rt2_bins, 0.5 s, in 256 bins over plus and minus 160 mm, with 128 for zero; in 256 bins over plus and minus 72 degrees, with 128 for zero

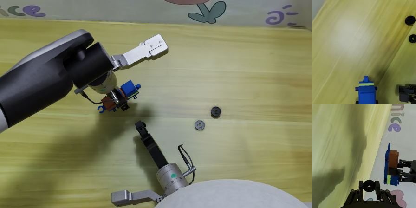R 350 93 59, 82 44 -36, 25 29 92, 25. L 429 150 101, 8 -15 -98, -87 -50 0, 30. Camera 112 61 1087, 29 0 -96, -1 -100 0

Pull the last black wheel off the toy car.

0 134 76 122 103 176 117 186 123 81 105 137 135 128 162
